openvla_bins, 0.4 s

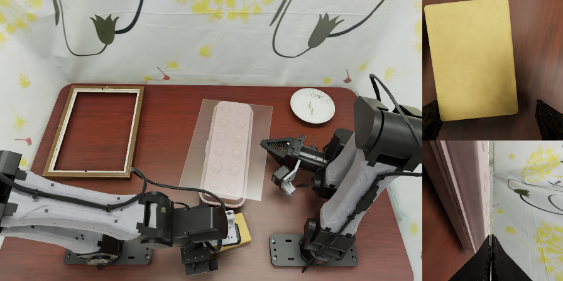R 143 9 756, -89 -34 30, -9 -52 -85, 2. L -5 242 684, 38 43 82, 15 84 -52, 94. Camera 732, 1 -50 -86

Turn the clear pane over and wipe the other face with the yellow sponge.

128 128 128 128 128 128 0 149 122 131 128 129 130 255
